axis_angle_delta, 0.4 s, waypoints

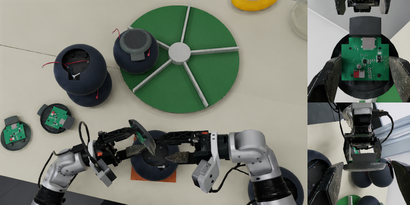R 247 -28 238, -19 93 -32, 35 36 86, 59. L 262 41 199, 46 -87 21, -34 -39 -86, 56. Camera 140 -23 842, 32 7 -95, 21 -98 0

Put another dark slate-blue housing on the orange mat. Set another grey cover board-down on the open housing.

right position: -0.6 1.5 -0.9; rotation: -0.70 -0.44 -0.56 0.4; gripper: 6.0
left position: 0.0 0.0 0.0; rotation: -0.62 -0.25 -0.75 0.4; gripper: 4.0
